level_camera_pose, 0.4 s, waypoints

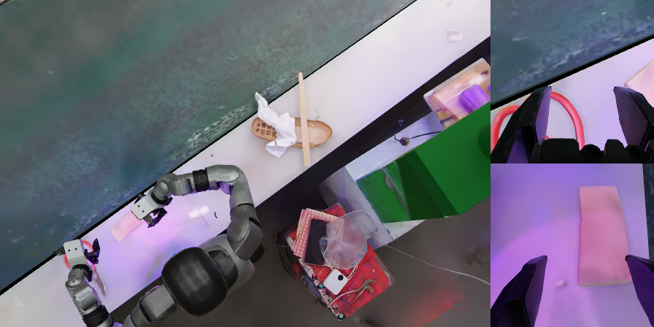R -315 1423 55, -55 66 -51, -68 1 73, 62. L -476 1407 -22, -12 73 67, 99 0 17, 49. Camera 1468, 0 99 15, 100 0 0
R421856264445566449432501573062 L381852245488573567599500517049

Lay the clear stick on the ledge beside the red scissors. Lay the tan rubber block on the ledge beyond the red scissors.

R435856264433556451441499581057 L389852249512575566599499484059
